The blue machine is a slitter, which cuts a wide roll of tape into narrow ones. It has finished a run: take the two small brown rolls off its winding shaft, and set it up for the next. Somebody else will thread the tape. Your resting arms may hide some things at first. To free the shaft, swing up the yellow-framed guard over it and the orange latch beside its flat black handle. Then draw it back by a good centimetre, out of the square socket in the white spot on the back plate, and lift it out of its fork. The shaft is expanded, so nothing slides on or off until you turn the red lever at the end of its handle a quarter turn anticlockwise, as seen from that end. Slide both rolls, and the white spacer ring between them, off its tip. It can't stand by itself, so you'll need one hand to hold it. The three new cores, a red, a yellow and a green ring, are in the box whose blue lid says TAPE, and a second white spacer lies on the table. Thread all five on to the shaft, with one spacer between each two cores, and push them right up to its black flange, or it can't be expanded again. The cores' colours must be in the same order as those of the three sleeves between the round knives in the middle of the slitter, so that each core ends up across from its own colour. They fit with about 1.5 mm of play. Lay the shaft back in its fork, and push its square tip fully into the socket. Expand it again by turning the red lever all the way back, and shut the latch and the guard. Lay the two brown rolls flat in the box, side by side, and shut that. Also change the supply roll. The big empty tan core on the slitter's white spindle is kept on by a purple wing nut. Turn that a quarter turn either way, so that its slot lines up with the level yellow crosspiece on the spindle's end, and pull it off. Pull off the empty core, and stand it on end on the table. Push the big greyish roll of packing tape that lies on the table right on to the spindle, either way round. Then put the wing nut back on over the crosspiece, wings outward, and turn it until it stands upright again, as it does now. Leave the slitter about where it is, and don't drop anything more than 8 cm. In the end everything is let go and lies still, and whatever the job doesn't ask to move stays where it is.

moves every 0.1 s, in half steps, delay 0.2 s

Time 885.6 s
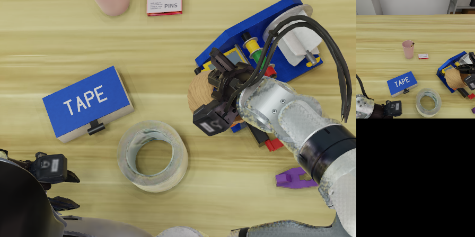C570 R486676325456573552562566458004e528621266 L433702286557582492487518597039e373634275

R442500531491488480497
R438506533491488476497
R438504531493488480497
R444508535495492478497
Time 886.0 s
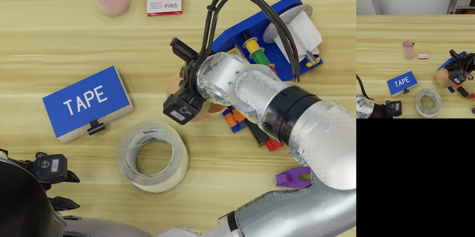C570 R475679328461583540574554460004e522621279 L433702286557582492487518597039e373634275

R440514537493490476497
R444512533495490478497
R454520536497494474497
R454528538498492470497
